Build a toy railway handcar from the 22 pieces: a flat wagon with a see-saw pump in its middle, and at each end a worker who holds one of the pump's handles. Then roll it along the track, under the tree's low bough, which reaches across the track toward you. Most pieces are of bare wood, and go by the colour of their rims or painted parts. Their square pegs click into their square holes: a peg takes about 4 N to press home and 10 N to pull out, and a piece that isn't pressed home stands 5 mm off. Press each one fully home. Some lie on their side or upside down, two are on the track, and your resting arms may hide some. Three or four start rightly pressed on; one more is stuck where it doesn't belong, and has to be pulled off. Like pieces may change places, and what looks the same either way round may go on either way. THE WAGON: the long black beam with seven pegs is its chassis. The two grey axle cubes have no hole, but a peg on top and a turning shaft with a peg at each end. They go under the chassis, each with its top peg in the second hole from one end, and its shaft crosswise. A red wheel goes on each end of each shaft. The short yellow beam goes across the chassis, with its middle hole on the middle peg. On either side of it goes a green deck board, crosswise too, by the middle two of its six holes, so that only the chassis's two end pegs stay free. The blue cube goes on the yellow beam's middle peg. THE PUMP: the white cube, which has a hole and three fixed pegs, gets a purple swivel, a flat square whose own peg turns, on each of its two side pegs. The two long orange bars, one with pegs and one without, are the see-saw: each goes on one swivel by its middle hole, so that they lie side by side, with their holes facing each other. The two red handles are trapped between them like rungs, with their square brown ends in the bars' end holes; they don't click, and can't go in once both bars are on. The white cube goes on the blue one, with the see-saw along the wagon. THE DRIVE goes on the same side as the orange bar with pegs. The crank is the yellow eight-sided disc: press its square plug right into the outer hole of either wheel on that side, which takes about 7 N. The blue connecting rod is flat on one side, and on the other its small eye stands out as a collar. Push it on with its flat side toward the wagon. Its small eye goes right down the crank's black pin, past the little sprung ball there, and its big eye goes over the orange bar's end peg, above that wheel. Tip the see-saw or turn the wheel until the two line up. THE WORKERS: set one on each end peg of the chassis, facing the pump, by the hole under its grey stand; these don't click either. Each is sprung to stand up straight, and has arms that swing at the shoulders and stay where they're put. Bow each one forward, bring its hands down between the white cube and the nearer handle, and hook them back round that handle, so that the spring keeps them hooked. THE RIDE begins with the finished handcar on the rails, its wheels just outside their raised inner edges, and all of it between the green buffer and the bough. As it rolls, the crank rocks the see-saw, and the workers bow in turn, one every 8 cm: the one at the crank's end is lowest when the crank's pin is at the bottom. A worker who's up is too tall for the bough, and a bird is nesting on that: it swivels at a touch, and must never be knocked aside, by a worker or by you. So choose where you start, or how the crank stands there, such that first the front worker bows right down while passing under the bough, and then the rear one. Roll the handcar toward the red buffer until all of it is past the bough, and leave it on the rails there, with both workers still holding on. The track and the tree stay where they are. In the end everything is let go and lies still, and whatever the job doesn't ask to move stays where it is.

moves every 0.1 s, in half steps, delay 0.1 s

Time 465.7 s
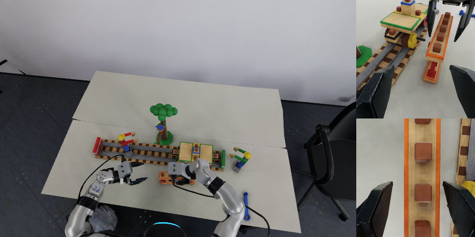C560 R499746319450587501504501600052e548700283 L467733321590533529531499405060e416709264

R487508507
R489504507
R491500507
R493494507
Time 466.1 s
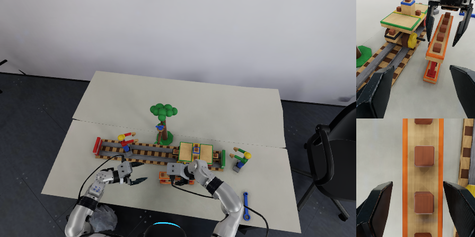C560 R498747319450587501504501600052e547701283 L467733321590533529531499405060e416709264

R495494507
R494494505
R492492505
R494492505
R495492507
R495492507
R495492507
R492492505
R492492505
R494492505
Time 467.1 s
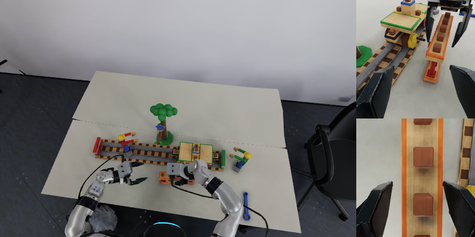C560 R498748319450587501504501600052e547702284 L467733321590533529531499405060e416709264

R496492504
R494492505502502500460
R495492507502502500460
R495492507502502500462
